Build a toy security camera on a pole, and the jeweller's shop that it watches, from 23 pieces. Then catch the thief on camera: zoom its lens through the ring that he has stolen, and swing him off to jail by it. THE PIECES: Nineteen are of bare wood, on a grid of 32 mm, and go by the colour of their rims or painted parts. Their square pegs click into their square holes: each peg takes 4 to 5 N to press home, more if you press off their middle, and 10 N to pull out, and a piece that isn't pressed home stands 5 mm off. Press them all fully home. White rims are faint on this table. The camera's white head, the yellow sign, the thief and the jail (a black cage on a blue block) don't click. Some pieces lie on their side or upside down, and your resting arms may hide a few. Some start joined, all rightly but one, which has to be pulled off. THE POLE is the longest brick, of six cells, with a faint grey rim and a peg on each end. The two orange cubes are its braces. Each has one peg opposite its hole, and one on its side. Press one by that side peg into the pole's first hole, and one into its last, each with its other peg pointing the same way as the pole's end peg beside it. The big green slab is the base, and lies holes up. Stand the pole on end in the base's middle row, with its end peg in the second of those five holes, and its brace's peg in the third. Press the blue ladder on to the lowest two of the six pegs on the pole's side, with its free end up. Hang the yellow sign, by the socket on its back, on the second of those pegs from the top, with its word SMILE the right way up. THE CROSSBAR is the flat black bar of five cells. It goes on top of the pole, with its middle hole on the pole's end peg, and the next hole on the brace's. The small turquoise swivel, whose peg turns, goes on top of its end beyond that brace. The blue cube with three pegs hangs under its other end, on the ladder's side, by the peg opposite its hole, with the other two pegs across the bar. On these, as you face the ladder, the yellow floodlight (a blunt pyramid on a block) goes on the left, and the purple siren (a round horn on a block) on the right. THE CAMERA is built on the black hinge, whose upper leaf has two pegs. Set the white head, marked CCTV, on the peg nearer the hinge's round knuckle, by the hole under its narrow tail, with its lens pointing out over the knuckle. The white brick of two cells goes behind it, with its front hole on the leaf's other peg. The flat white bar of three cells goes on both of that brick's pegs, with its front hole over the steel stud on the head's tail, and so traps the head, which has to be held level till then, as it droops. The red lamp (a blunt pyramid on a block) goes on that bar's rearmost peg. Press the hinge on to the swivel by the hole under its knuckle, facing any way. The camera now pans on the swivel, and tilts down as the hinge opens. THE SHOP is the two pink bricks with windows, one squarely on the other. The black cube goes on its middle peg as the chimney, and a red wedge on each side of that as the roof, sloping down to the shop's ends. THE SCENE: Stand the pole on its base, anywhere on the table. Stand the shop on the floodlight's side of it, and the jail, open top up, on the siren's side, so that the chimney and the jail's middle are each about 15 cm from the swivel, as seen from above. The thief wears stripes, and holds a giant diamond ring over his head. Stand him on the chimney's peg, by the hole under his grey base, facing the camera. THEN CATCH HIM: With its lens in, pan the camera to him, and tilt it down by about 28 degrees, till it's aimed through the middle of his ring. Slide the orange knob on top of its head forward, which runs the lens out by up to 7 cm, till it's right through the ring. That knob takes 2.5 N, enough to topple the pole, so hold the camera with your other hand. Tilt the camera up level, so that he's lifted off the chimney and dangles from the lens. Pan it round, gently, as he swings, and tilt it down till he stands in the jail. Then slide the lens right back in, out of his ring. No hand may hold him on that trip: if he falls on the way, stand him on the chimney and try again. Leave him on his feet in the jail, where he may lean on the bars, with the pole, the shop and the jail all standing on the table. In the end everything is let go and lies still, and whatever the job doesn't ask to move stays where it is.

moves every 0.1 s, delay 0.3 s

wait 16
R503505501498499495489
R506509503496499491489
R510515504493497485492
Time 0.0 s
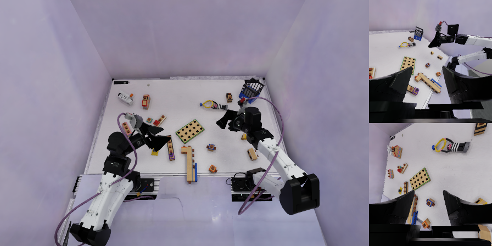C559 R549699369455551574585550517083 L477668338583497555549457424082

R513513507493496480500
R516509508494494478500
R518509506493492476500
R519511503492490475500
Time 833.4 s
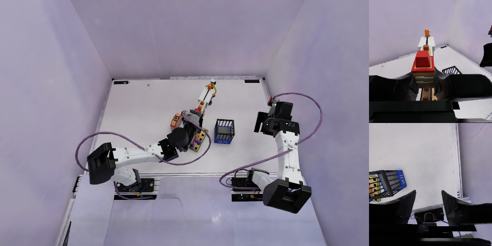C559 R599696355515582556597499475074 L514665362542490590591502458031

R498506493 L506551496489516514490
R498506493 L507552495489517514490
R498506493 L507553495488517514490
R498506493 L507553495488518513490
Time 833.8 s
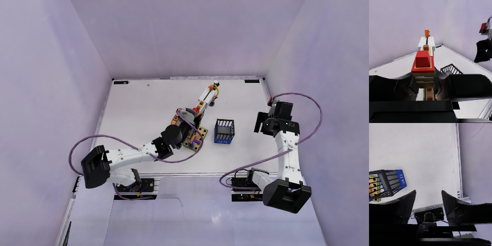C559 R599697354515582555597499475074 L513665363553490584585502447031

R498506493 L507553494487518513490
R498506493 L507553494487518512490
R498505493 L507552493487518512490
R498504495 L507551493487518511490
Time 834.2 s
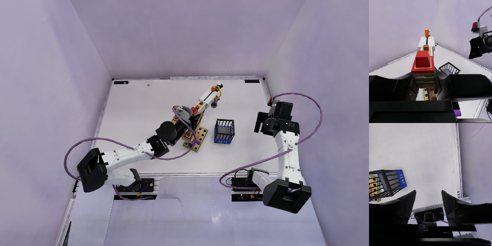C559 R599697354515582555597499475074 L512665363562490578579502438031

R499502497 L508550493487518511490
R499501499 L508549493486518510490
L507548493486518509490
L507546492486519509490
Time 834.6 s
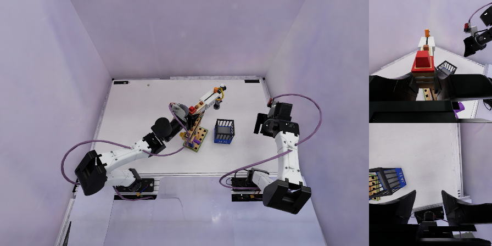C559 R599698353515583554597499475074 L512665364572490569569501428031

L507545492486519508490
L508544492486519508490
L508543493486519507490
L508542495486519506490
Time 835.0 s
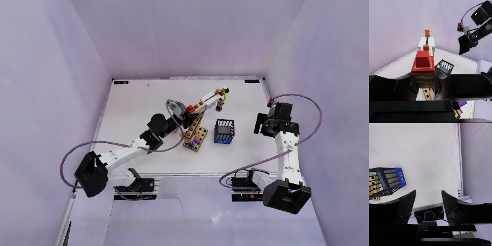C559 R599698353515583554597499475074 L511665364580490559560501420031

L509541495485519506490
L509539496485519506490
L508537496485519506490
L508536496485520506490
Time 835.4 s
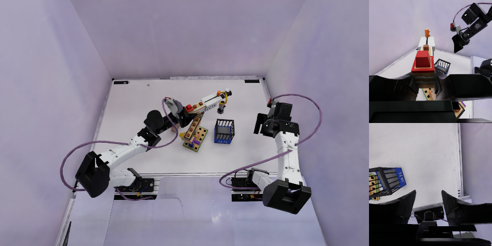C559 R599698353515583554597499475074 L510665364587488549549502413031

L508535496485520506490
L508533496485520505490
L507531496485520505490
L507530496485520505490
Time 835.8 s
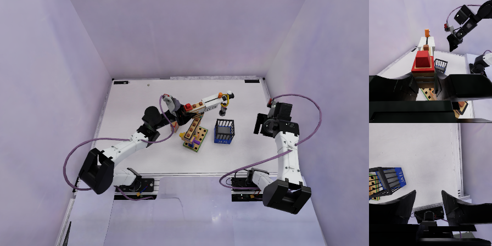C559 R599698353515583554597499475074 L509665365592488538538502408031

L506528495486521505490
L506527495486521505490
L505525495486521504490
L505524495487520504490
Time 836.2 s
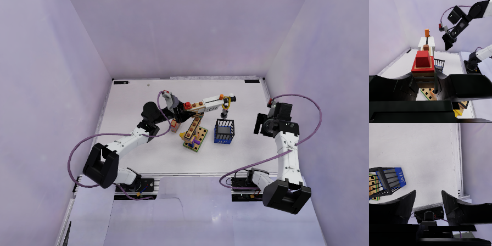C559 R599698353515583554597499475074 L509665366595488528528502404031

L505523495487520504490
L504522496487519504490
L502521498488518504490
L501521500488516504490
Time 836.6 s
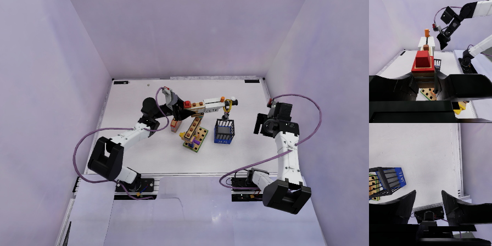C559 R599698353515583554597499475074 L510665366598487513513502401031

L500520502488514505490
L499520504489512505490
L499520505489511505490
L499520506489510505490
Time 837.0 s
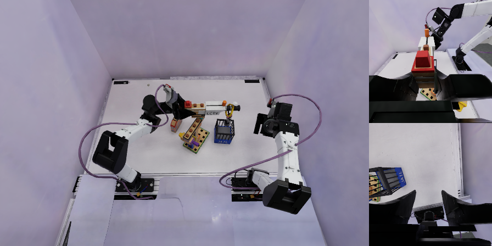C559 R599698353515583554597499475074 L510665365599487499499502400031

L499520507489509505490
L499520507489508505490
L499520507489507505490
L499521509489504505490
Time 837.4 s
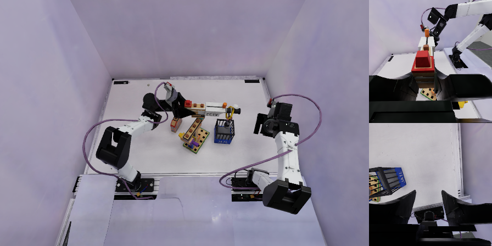C559 R599698353515583554597499475074 L510665366599488491491502400031

L499522512488503505490
L499522511488502505490
L499522511488502505490
L499521510489501505490
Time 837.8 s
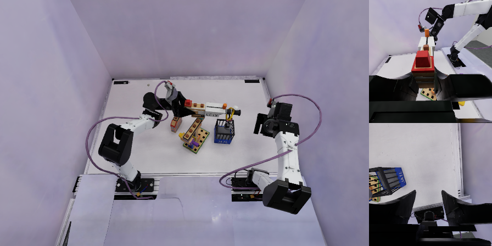C559 R599698353515583554597499475074 L510665366598488487487502401031

L499521510489501505490
L499521510489501505490
L499521510489501505490
L499521510489501505490
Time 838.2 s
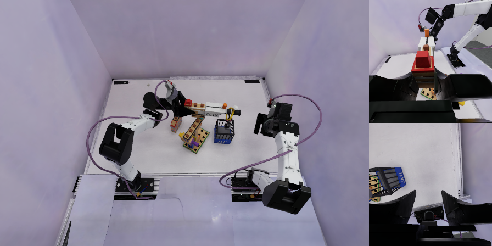C559 R599698353515583554597499475074 L511665366598488486486502401031

L499521510489501505490
L499521509489501504490
L498519505491501504490
L499518502492501504490
L499518502492501504490
L499518502492501504490
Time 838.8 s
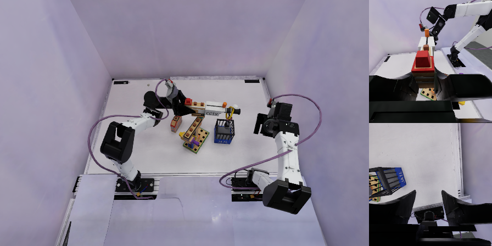C559 R599698353515583554597499475074 L511666368598488487487499401031

L499518502492501504490
R496487504502500499460 L499518502492501504490
R491473509504500498460 L499518502492501504490
R484453513507501497471 L499518502492501504490
R480436518510502495500 L499518502492501504490
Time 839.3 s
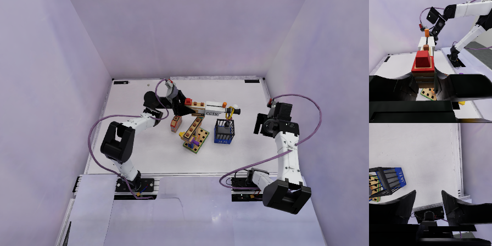C559 R599698353515583554597499475074 L511666368598488487487499401031

R479429516511505495500 L499518502492501504490
R479431511510507496500 L499518502492501504490
R480434503510508497500 L499518502492501504490
R481434499511509498500 L499518502492501504490
